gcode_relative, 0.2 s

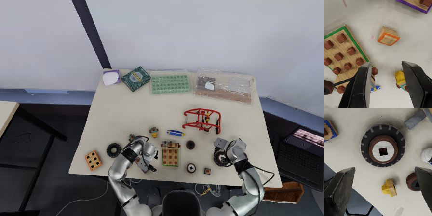R 294 -271 102, 1 1 -100, 83 -56 0, 71. L 285 126 108, 13 -2 -99, 40 92 4, 35. Camera 71 60 1021, 48 2 -88, 4 -100 0

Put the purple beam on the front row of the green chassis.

T2 G91 G1 X-28.3 Y27.0 Z-8.8 A0.8 B3.6 C-9.1 S35.3
